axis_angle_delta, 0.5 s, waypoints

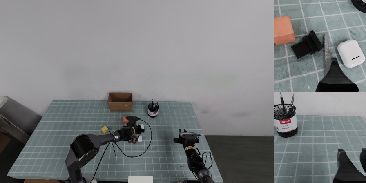R 287 -293 143, 94 -2 -35, 0 -100 4, 23. L 351 5 63, 59 -26 -76, -22 -96 16, 43. Camera -108 7 917, 69 0 -72, 2 -100 2

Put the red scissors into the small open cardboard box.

right gripper: 2.4
left position: -1.2 1.6 -1.8; rotation: 0.78 -0.10 0.61 7.2; gripper: 4.3
